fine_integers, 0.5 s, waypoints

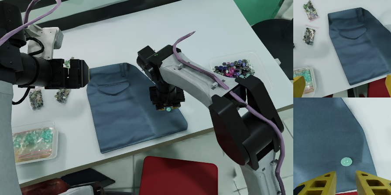R 309 29 51, -4 -1 -100, 15 -99 0, 22. L 275 274 304, 47 2 -88, 2 -100 -1, 94. Camera 3 -3 725, 45 14 -88, 6 -99 -12
30935,2855,5117,31288,2389,-592,2197,27452,27411,30379,-30369,-194,-7533,9440

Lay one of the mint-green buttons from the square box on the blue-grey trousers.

31424,2740,2703,31286,2462,-236,2332,27443,27411,30384,-30369,-197,-7532,9440
